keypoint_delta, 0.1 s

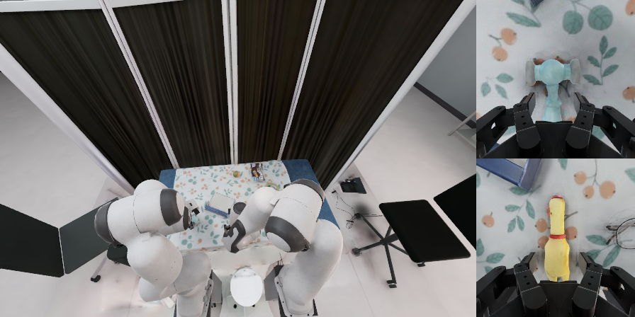R -36 1108 344, -10 99 -1, 99 10 8, 62. L -321 1105 397, 0 100 0, 59 0 -81, 56. Camera 1133, -1 77 64, 100 2 0

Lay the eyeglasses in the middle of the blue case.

R501498499504500501495499500 L500500500500500499500500499
